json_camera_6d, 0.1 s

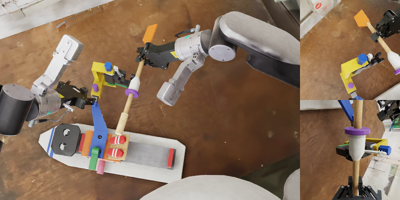R -21 -107 854, -72 10 68, -64 -48 -60, 11. L -175 -21 831, 34 -17 92, 82 54 -21, 0. Camera 979, 0 -28 -96
{"right": {"position": [-0.021, -0.107, 0.854], "rotation": [-0.263, 0.872, -0.412, -0.637, -0.478, -0.605], "gripper": 0.011}, "left": {"position": [-0.175, -0.021, 0.831], "rotation": [0.460, -0.828, -0.320, 0.819, 0.535, -0.208], "gripper": 0.000}}

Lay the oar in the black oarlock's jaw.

{"right": {"position": [-0.038, -0.105, 0.849], "rotation": [-0.256, 0.871, -0.418, -0.609, -0.482, -0.630], "gripper": 0.000}, "left": {"position": [-0.178, -0.025, 0.828], "rotation": [0.464, -0.825, -0.323, 0.819, 0.538, -0.197], "gripper": 0.000}}
